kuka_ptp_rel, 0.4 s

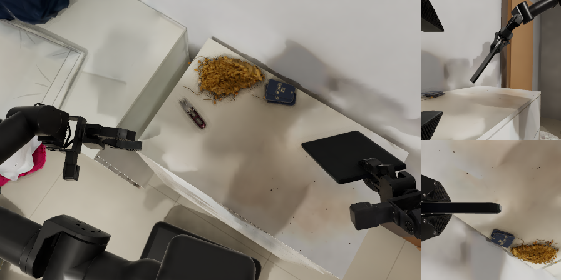R joints -2 -126 11 -122 -21 -13 26, 444 -279 226, 45 35 -82, 68 46 57, 15. L joints -14 84 -45 -88 -66 -50 66, 312 275 121, 28 -96 0, -1 0 -100, 103. Camera 150 10 1200, 21 9 -97, 38 -93 0

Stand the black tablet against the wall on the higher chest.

R: PTP_REL {A1 11.90, A2 -9.84, A3 -15.38, A4 3.69, A5 -18.88, A6 15.32, A7 7.89}
R: GRIP(0.0)
L: GRIP(102.9)
